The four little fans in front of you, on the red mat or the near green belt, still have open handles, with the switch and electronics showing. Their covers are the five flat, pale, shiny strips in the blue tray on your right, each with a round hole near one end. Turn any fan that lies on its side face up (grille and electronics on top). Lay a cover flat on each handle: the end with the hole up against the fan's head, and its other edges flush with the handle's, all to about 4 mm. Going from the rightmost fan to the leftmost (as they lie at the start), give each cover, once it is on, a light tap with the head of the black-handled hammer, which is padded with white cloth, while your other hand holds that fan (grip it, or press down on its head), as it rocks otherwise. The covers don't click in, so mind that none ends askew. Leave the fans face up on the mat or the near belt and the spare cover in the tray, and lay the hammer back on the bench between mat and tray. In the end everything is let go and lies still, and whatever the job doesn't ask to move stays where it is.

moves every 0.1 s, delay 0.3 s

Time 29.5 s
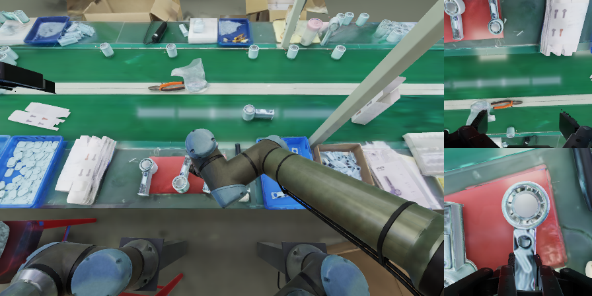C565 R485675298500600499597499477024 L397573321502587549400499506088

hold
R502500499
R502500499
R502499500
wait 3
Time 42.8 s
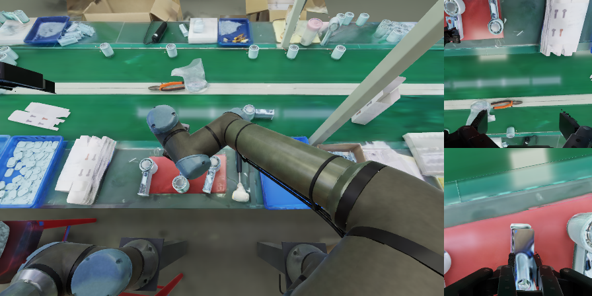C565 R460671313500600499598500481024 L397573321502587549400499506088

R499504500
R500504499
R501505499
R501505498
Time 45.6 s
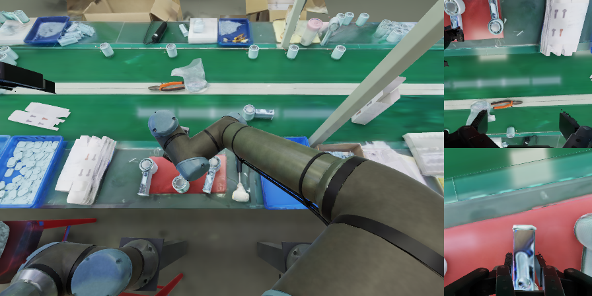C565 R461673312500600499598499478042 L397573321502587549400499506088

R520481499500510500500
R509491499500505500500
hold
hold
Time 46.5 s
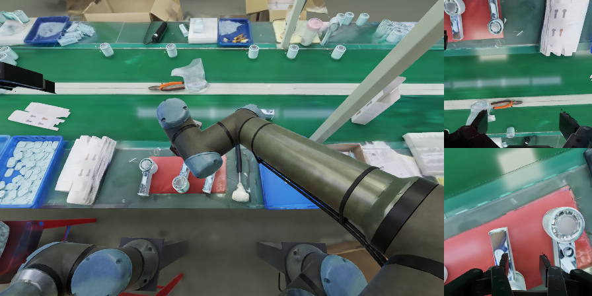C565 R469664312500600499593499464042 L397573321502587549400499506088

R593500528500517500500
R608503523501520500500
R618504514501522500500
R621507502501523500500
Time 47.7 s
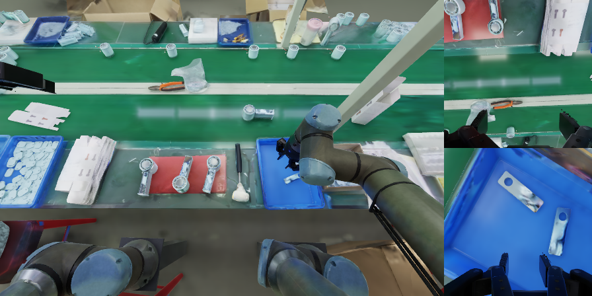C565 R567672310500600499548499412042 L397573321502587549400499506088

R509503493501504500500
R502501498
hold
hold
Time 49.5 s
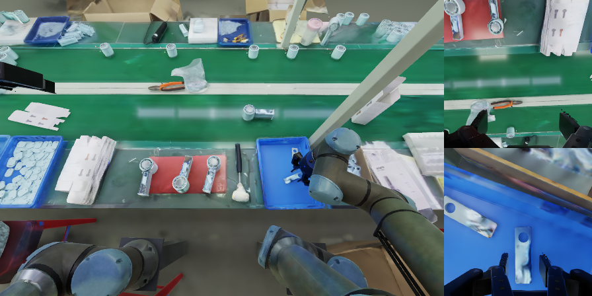C565 R577682303500600499537499407042 L397573321502587549400499506088

R500506499
R500505500
R500504500
R500504500
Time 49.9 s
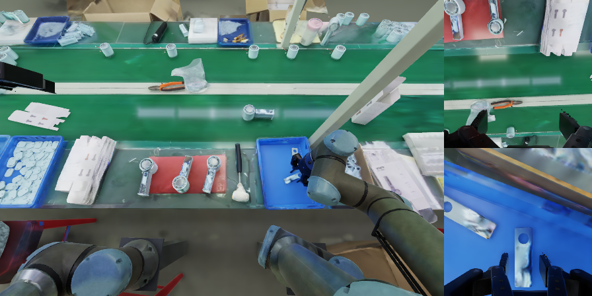C565 R577684303500600499538499408042 L397573321502587549400499506088

R500504500
R500503500
R500503500
R500503499
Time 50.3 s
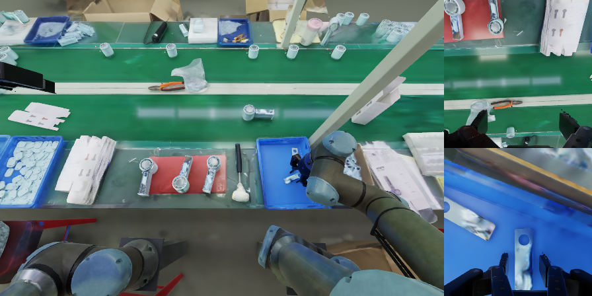C565 R577685303500600499538499408042 L397573321502587549400499506088

R500503499
R500503500
R500503500
R500503500
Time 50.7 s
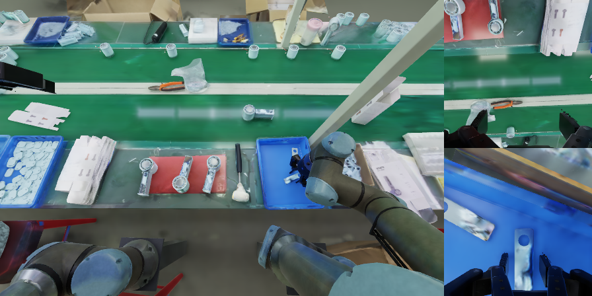C565 R577686303500600499538499408042 L397573321502587549400499506088

R500503500
R500503500
R499504500
R499503500
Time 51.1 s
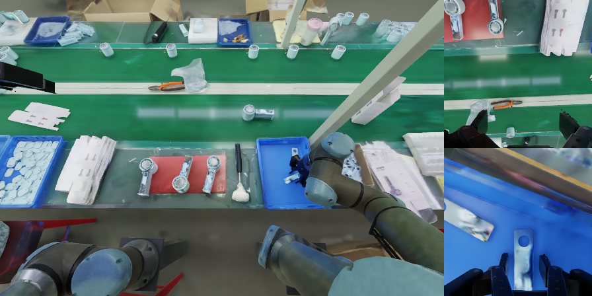C565 R577687303500600499538499408042 L397573321502587549400499506088

hold
hold
hold
hold
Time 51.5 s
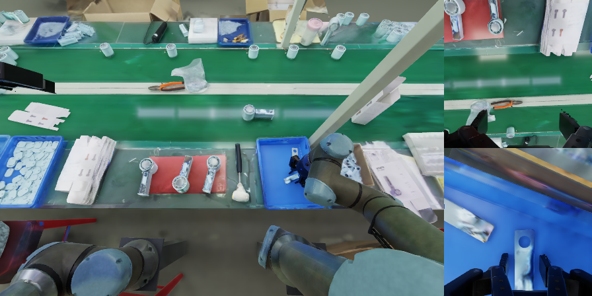C565 R577688303500600499538499408042 L397573321502587549400499506088

R500500500500500500460
R500500500500500500460
R500500500500500500460
R500500500500500500475
R500500500500500500476
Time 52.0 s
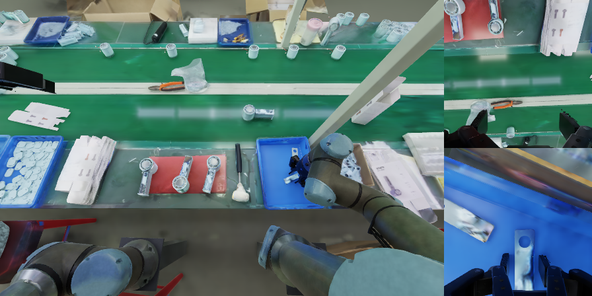C565 R577688303500600499538499408025 L397573321502587549400499506088

R500500500500500500476
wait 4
R500480500
R500461500
R495446500501497500490
R488449499501493500490
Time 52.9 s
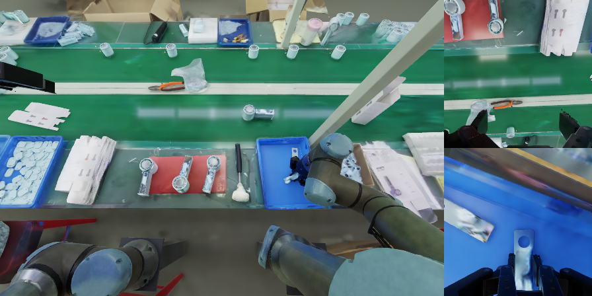C565 R577687303499600499538499408024 L397573321502587549400499506088

R476456498501487500490
R470462498500484500490
R478478499500488500490
R491489500500495500490
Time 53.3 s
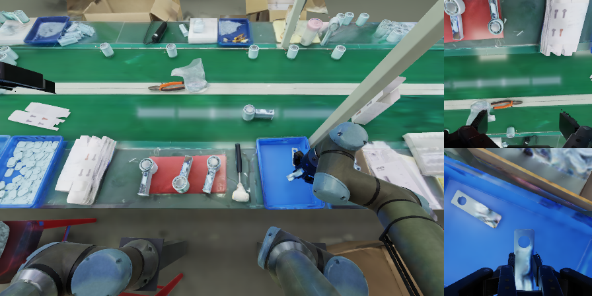C565 R573669302499600499545500411024 L397573321502587549400499506088

hold
hold
hold
R498498503500499500490
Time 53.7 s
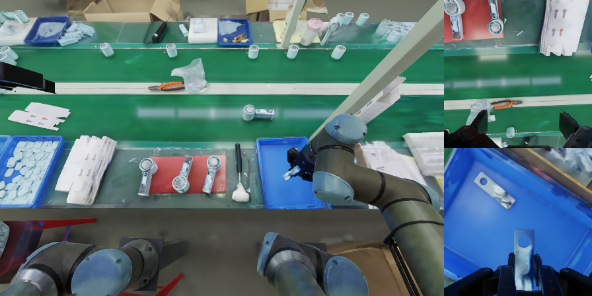C565 R567664302499600499554500416024 L397573321502587549400499506088

R491496508500496500490
R479493516500492500490
R465490524500489500490
R450488530500486500490
R435488532500483500490
R420490530500480500490
R405492526500478500490
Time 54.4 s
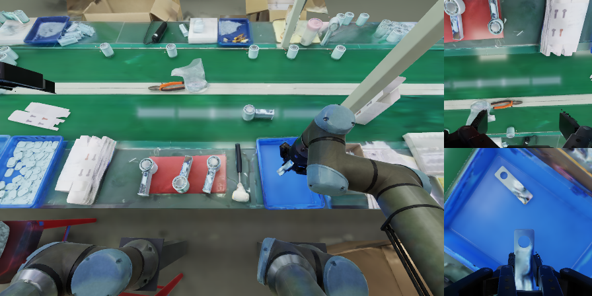C565 R557660309500600499564500423024 L397573321502587549400499506088

R391495519500476500490
R380498508500476500490
R372502494500475500490
R370505479500476500490
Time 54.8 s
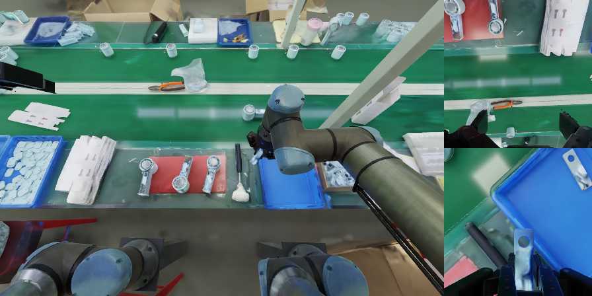C565 R524657319500600499582500442024 L397573321502587549400499506088

R372509465500477500490
R378511453500479500490
R390514445500480500490
R405513443500482500490
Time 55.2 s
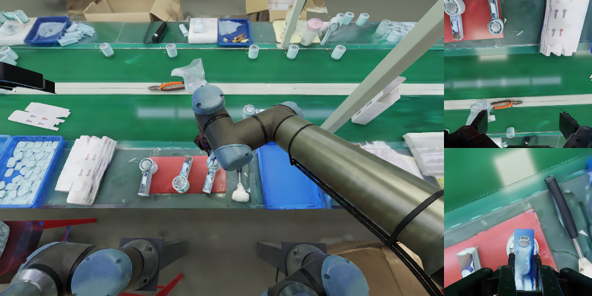C565 R478659313500600499595500470024 L397573321502587549400499506088

R424513446500486500490
R444510456500490500490
R467507471500494500490
R485503488500497500490
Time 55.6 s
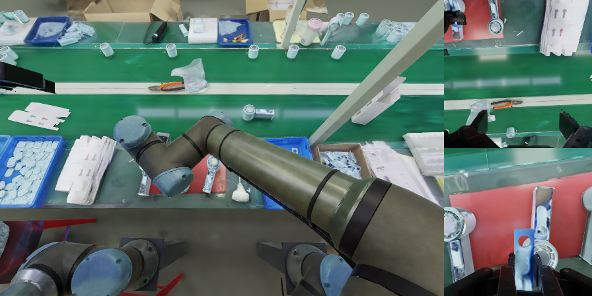C565 R442663293500600499600500492024 L397573321502587549400499506088

R496501497
hold
hold
hold
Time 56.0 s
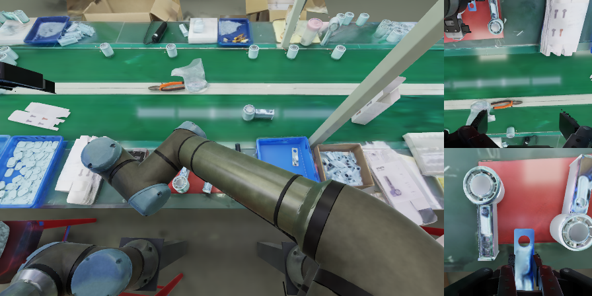C565 R434665286500600499600500497024 L397573321502587549400499506088

R495502502
R490504505
R487505506
R487505506
R487505506500499500490
R487504506
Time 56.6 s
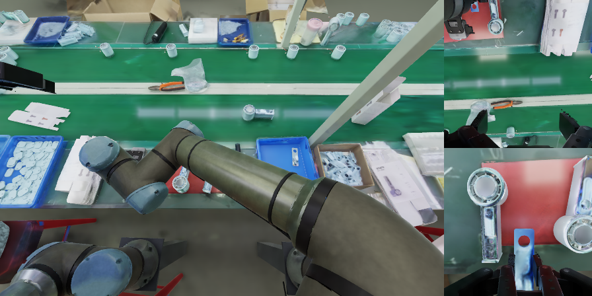C565 R431666287500600499600500497024 L397573321502587549400499506088

R488504506
R488504506
R488505506
R492503504
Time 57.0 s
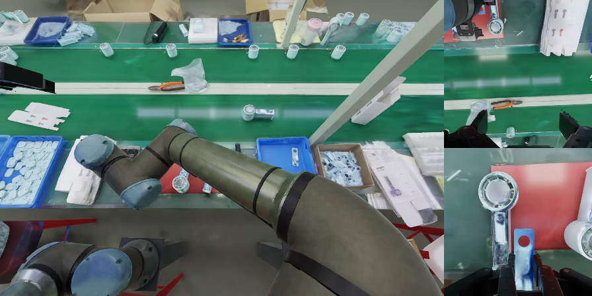C565 R427668289500600499600500498024 L397573321502587549400499506088

R493503503
R493502503
R491503504
R492503504500499500490
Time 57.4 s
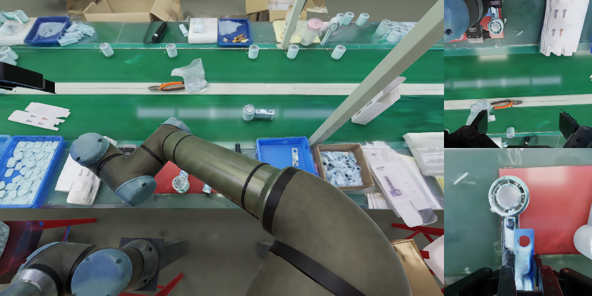C565 R424669291500600499600500498024 L397573321502587549400499506088

R493503503
R495504503
R496504502
R497505503
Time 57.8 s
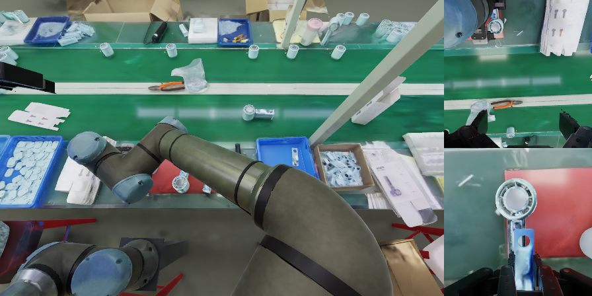C565 R420670292500600499600500499024 L397573321502587549400499506088

R496504503
R497504502
R498502501
R499502501
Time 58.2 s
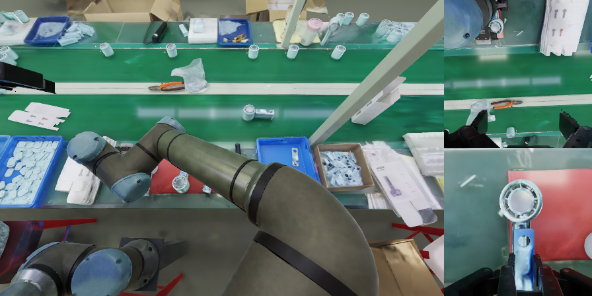C565 R419672293500600499600500499024 L397573321502587549400499506088

R499503501
R499504501
R500503501
R500503501
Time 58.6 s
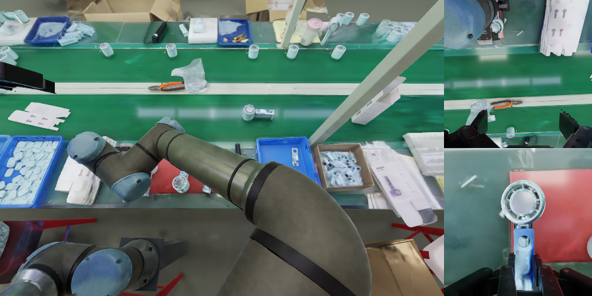C565 R419673293500600499600500499024 L397573321502587549400499506088

R500503501
R501504501
R501504501
R501503501
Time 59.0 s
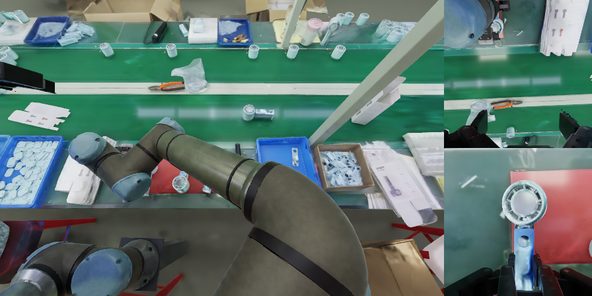C565 R419674294500600499600500499024 L397573321502587549400499506088

R500504501
R501504501
R501504501
R501503500
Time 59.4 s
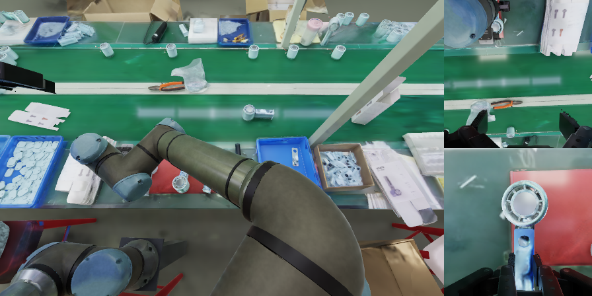C565 R419674294500600499600500499024 L397573321502587549400499506088

R501504500
R501503500
R501502500
hold
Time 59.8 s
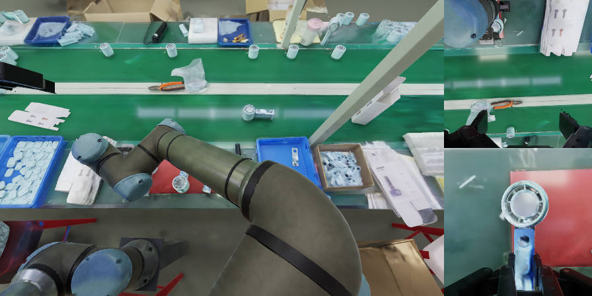C565 R419675294500600499600500499024 L397573321502587549400499506088

hold
hold
R500500500500500500518
R500500500500500500518
R509485501500500500518
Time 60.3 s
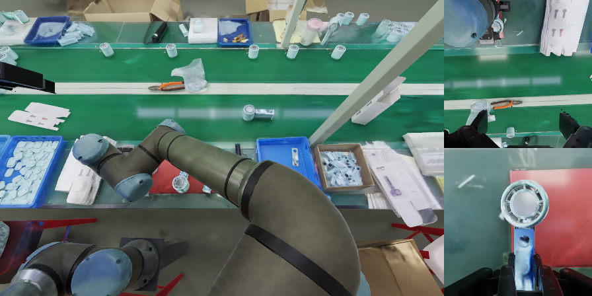C565 R419676294500600499600500499024 L397573321502587549400499506088

R519470502500500500510
R530459503
R534461503
R537462503
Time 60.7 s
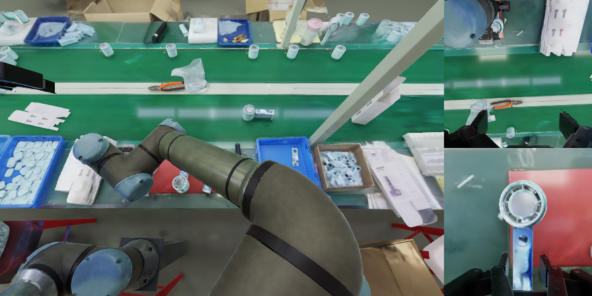C565 R423670295500600499600500499042 L397573321502587549400499506088

R538462503
R537463503
R537463503
R523476502
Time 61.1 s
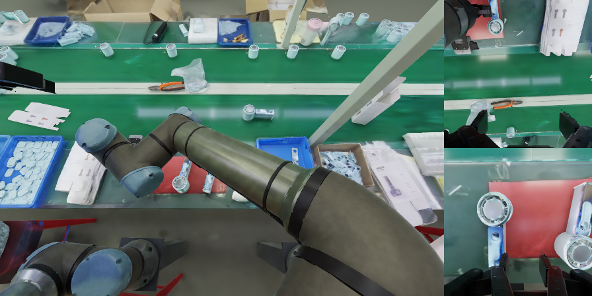C565 R434658296500600499600500499042 L397573321502587549400499506088

R511488501
hold
hold
hold
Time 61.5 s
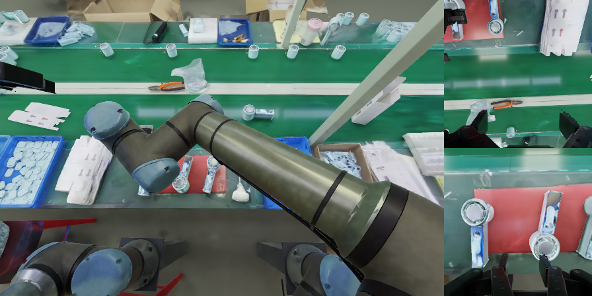C565 R444649297500600499600500499042 L397573321502587549400499506088

hold
R509503504499500499500
R534514515495499497500
R569528528490499494500
R601539533484498493500
R619542526480499495500
R625541512477499499500
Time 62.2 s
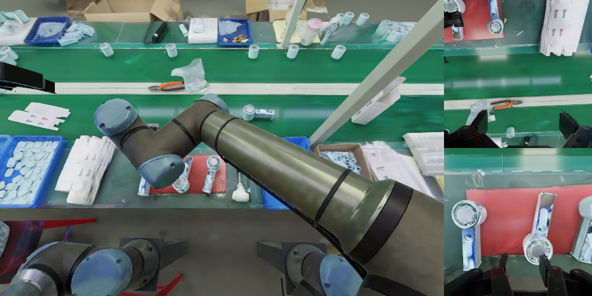C565 R459655303505599491600495500042 L397573321502587549400499506088

R617536497477500502500
R600529486479501505500
R576521482483501506500
R547512485489501506500
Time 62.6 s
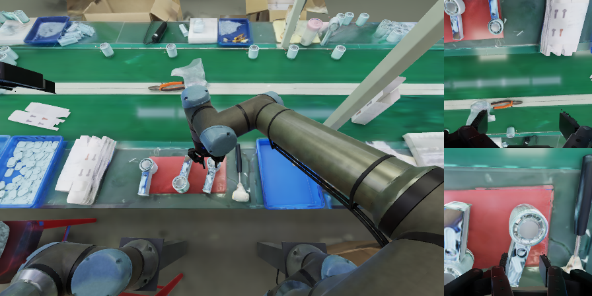C565 R498668307508594467600493503042 L397573321502587549400499506088

R520505492495500503500
R505501498
hold
hold
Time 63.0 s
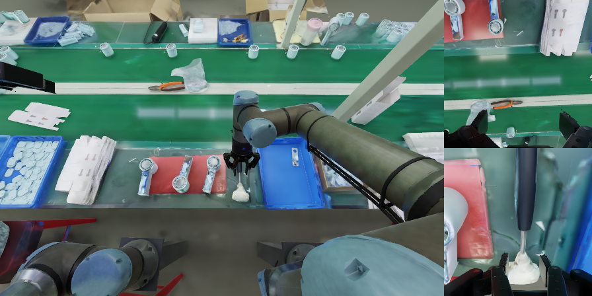C565 R518674302501588452600500503042 L397573321502587549400499506088

hold
R499505500 L500500500500500500460
R498509499 L500500500500500500460
R498513498 L500500500500500500460
R498511498 L500500500500500500460
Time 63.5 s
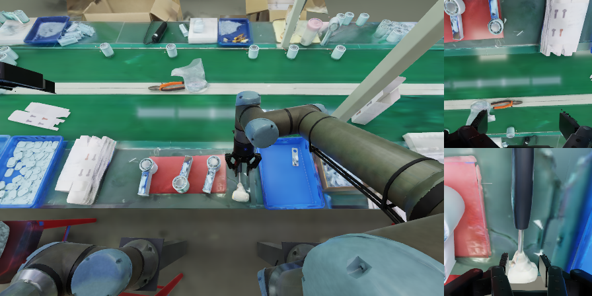C565 R518675302501588453600500503042 L397573321502587549400499506078

R499511498 L500500500500500500460
R499509498 L500500500500500500460
R499509498 L500500500500500500471
R499508499500501500500 L500500500500500500486
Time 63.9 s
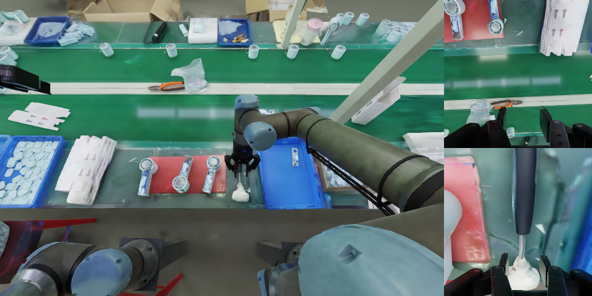C565 R518678302501588453600500503042 L397573321502587549400499506030

R499507499
R499506499
R499506499
R500506498
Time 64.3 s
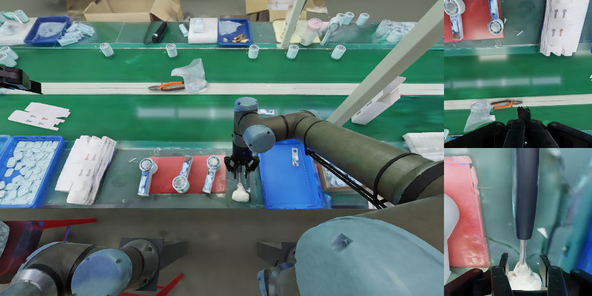C565 R518681301501588453600500502042 L397573321502587549400499506001

R500506498
R500505498
R499504499
R499503499
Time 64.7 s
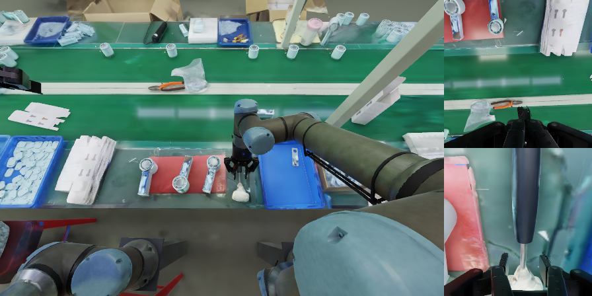C565 R518683301501588453600500502042 L397573321502587549400499506001

R499503499
R500503499
R500504499
R500504499
